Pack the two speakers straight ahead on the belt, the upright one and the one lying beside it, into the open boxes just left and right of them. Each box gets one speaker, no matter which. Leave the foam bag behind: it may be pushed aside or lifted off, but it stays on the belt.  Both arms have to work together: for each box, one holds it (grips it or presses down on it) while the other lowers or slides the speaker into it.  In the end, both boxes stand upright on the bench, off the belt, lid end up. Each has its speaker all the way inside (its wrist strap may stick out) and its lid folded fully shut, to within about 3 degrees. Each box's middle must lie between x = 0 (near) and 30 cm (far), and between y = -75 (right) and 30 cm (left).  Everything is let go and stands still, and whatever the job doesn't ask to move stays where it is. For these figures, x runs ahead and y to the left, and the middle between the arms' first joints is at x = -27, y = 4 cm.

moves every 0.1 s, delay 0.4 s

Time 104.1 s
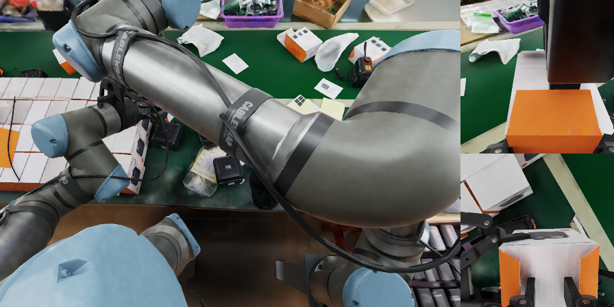C567 R453628359498600499554502584031 L448640355542556571585501448062

R502490499
R502486499
R502483499
R502482499
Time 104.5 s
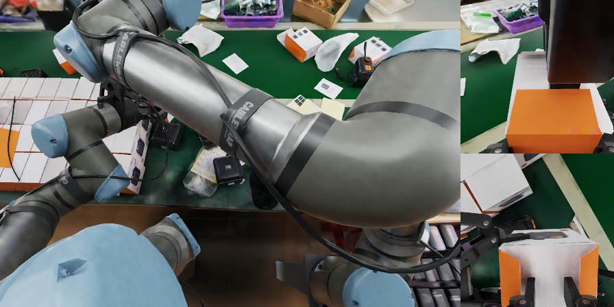C567 R453628358498600499554502584031 L449640355543556571585501448062

R502482499
R503482499
R502487499
R501493500
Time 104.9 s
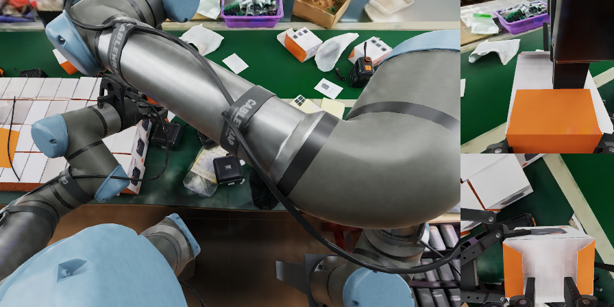C567 R454623358498600499554502584031 L448640355543556571585501448062

R501497500
R501497500
R501497500
R501497500
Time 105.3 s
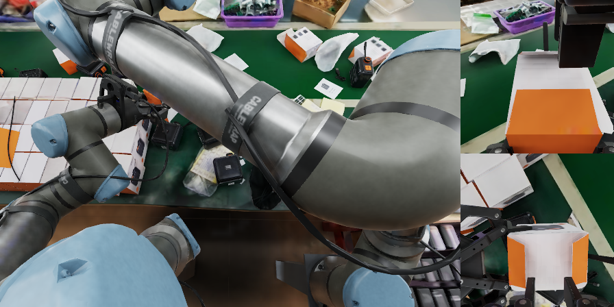C567 R454620358498600499554502584031 L448640355543556571585502448062

R501497500
R501497500
R501497500
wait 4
R505497502501501501500
R520488506502504501500
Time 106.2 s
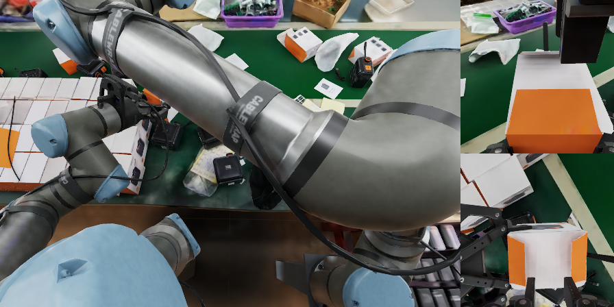C567 R454619358498600499553502584031 L448640355543556571585501448062

R542475510504508502500
R566463513505513503500
R587455512507516505500
R604450508509520506500
R617449499510522506500
R626452489511524506500
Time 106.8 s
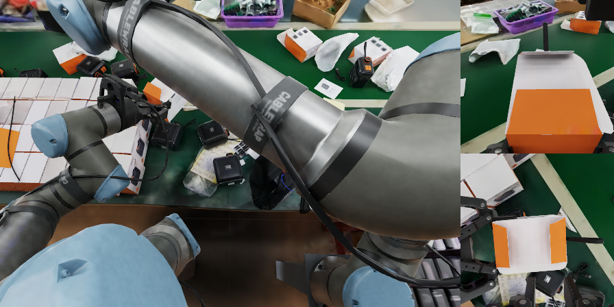C567 R467611361495600503561500580031 L448640355543556571585501448062

R630458478511525506500
R629465467512526507500
R623473457512526507500
R614482450512526506500
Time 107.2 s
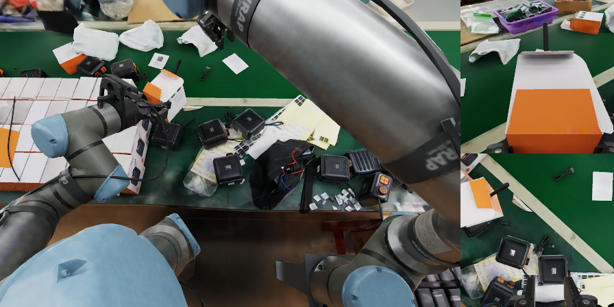C567 R508592362490598517580497560031 L448640355543556571585501448062

R602490446511524505500
R588497447510522504500
R572502450509519503500
R556505458508516503500
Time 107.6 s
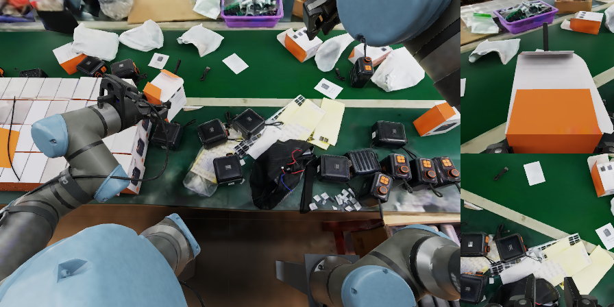C567 R554581348491593535595498531031 L448640355543556571585501448062

R540506467506512502500
R524505480504508502500
R510503492501504500500
R503502499
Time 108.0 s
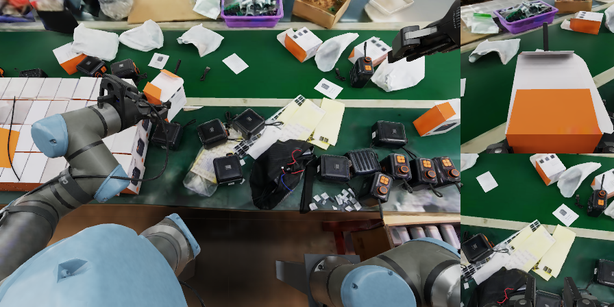C567 R583580330497588548600501505031 L448640355543556571585501448062

hold
hold
hold
L504499502500501500490
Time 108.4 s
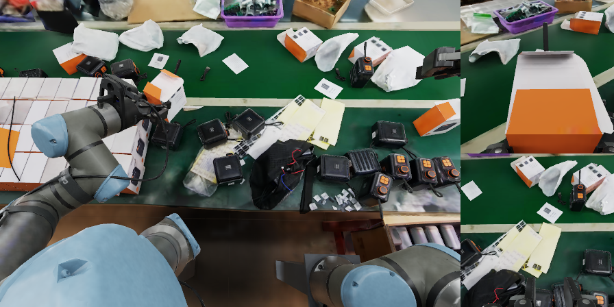C567 R589581325499586551600502498031 L448640355543556571585501448062

L513497509500505499490
L528493518500511499490
L545490528500516499490
L563489533500521500490
L581491537500525499490
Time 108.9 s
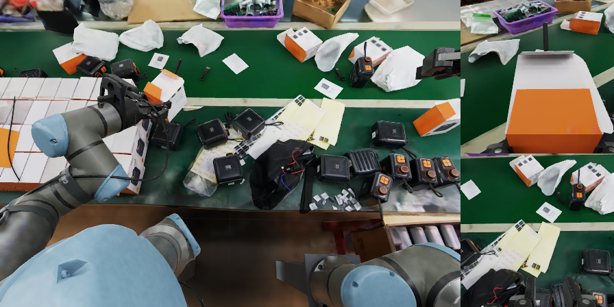C567 R589582325500586551600502498031 L450639356544556570584501446062

L600494536501528499490
L619499531501530498490
L636505520500532499490
L649512507500533499490
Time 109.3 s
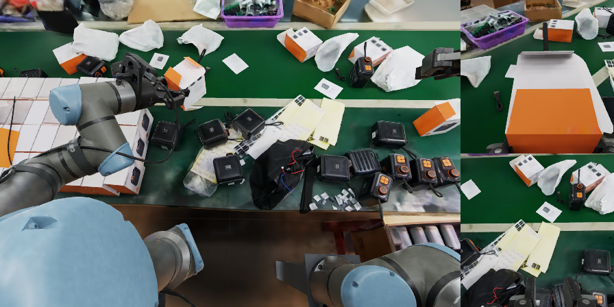C567 R589582325500586551600501498031 L471635368560556557568501427062

L657518490500533499490
L600514488500520499490
L599517477499519499490
L609521465499521499490
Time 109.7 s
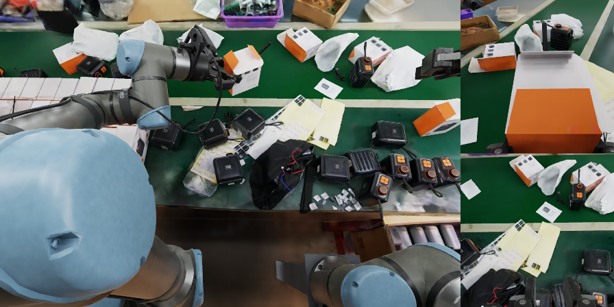C567 R589582325500586551600501498031 L518636377579554529535501406062

L597519468500519499490
L584520462500517499490
L584522455500516499490
L603526440499520499490
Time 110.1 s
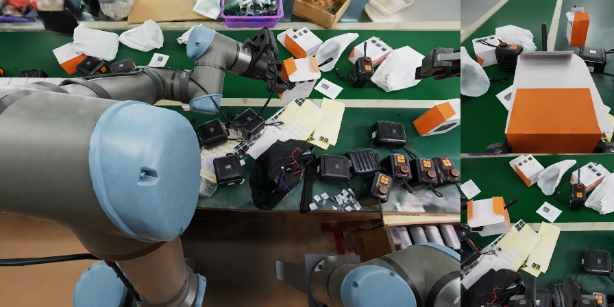C567 R589582325500586551600501498031 L561642370584553505506500400062

L574522450499515500490
L544514467499509500490
L519508485500504500490
L504503497
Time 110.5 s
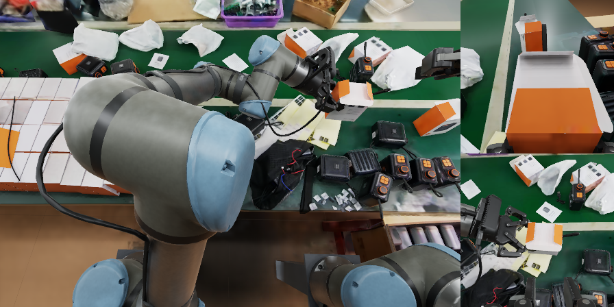C567 R589582325500586551600501498031 L595650354584552486483501401062

hold
hold
hold
L501518501
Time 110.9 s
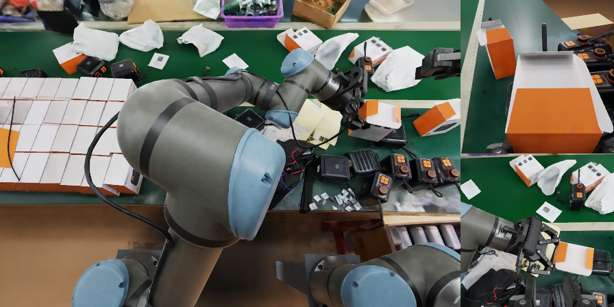C567 R589582325500586551600501498031 L606653346583552479475501403062

L503551501500500499490
L503564500500499498490
L502543498
L501513498
hold
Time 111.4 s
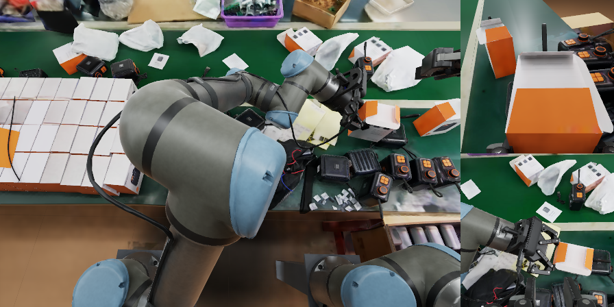C567 R589582325500586551600501498031 L606659346583552479475501403062

hold
hold
L500500499500500500525
L500500499500500500525
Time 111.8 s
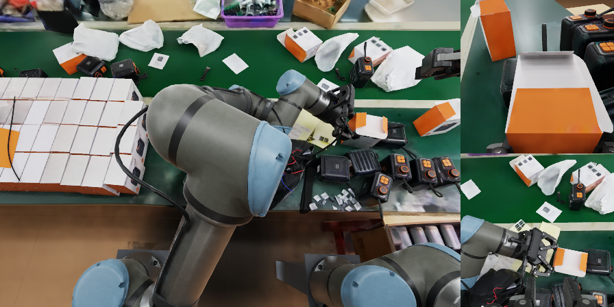C567 R589582325500586551600501498031 L607670346584551480476501403062

L500500500500500500525
L500500500500500500520
L495497501500500500508
L490495502
L486492504
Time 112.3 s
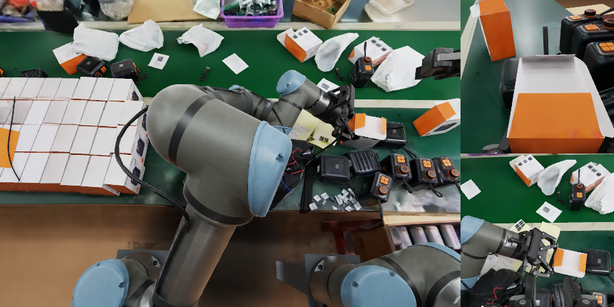C567 R589582325500586551600501498031 L607670346584551480476501403079

L486491504
L487489504501500502500
L488488503501500504500
L491486503502500508500
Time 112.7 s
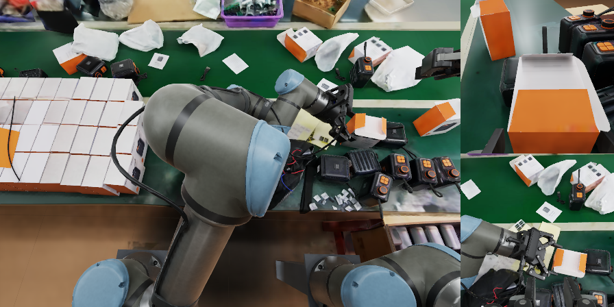C567 R589582325500586551600501498031 L604669346584551480476501403087

L492486503503500510500
L494484502504500511500
L494484502504500511500
L495484502503500511500
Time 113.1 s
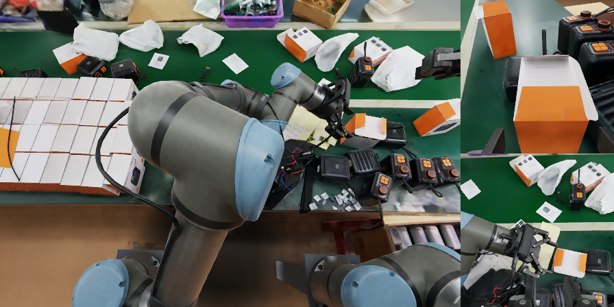C567 R589582325500586551600501498031 L600665347581555480476500403087

L495484502503500511500
L497489501502500507500
L498494500502500503500
hold
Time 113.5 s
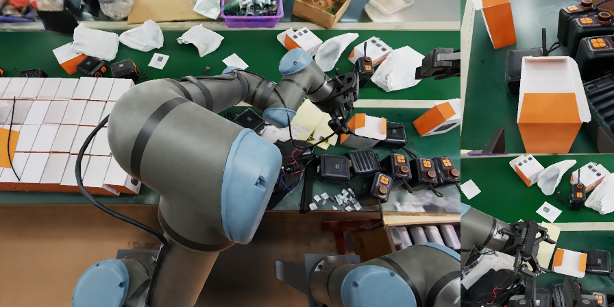C567 R589582325500586551600501498031 L598660348572567482476500403087

hold
hold
hold
hold
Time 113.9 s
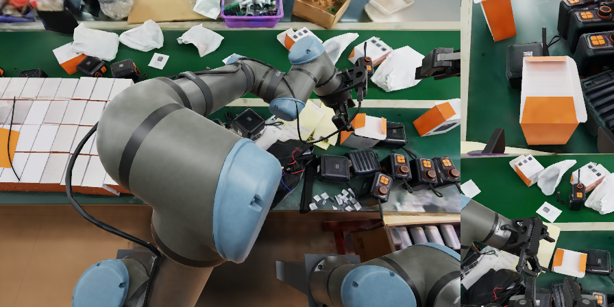C567 R589582325500586551600501498031 L597658348568571484476501403087

hold
hold
hold
hold
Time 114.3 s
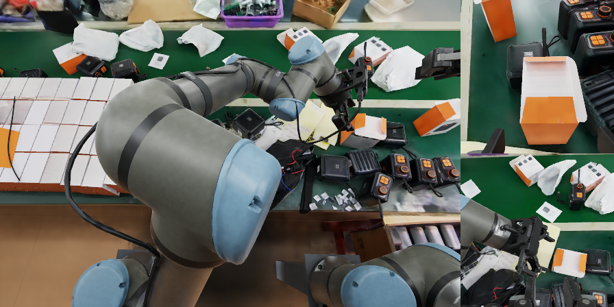C567 R589582325500586551600501498031 L597657348568571484476501403087

hold
hold
hold
hold
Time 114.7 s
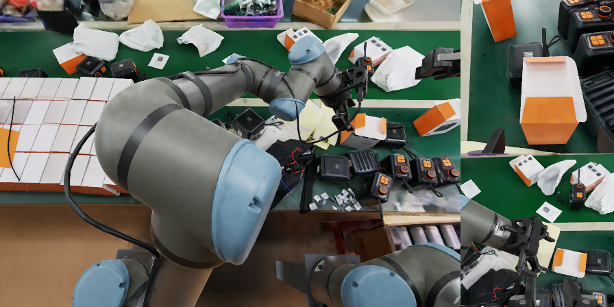C567 R589582325500586551600501498031 L597657348568571484476501403087

hold
hold
hold
hold
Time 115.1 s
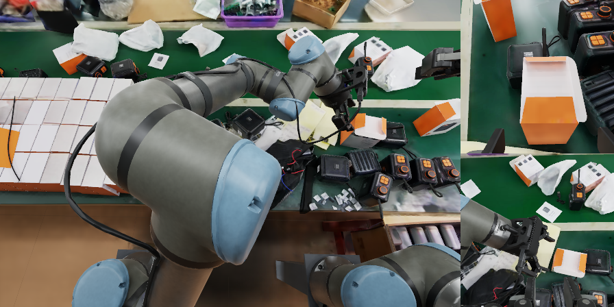C567 R589582325500586551600501498031 L597657348568571484476501403087

done
